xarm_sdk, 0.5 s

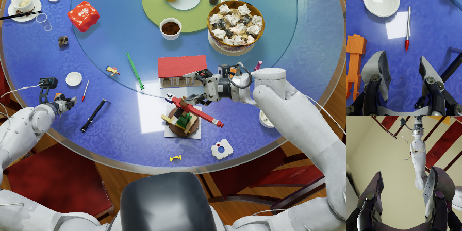R 438 -50 392, 22 89 -40, -76 -10 -64, 64. L 536 429 79, 68 -19 -71, -4 -97 23, 45. Camera 58 -22 1139, 36 1 -93, 1 -100 -1
right.set_servo_cartesian([437.7, -49.7, 391.8, -122.1, 40.5, -36.3])
right.set_gripper_position(433)
left.set_servo_cartesian([535.7, 428.8, 79.4, 161.9, -42.1, 10.1])
left.set_gripper_position(304)

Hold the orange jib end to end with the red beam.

right.set_servo_cartesian([438.0, -49.5, 391.8, -122.2, 40.6, -36.4])
right.set_gripper_position(438)
left.set_servo_cartesian([501.8, 484.2, 63.1, 173.2, -36.0, -1.5])
left.set_gripper_position(307)
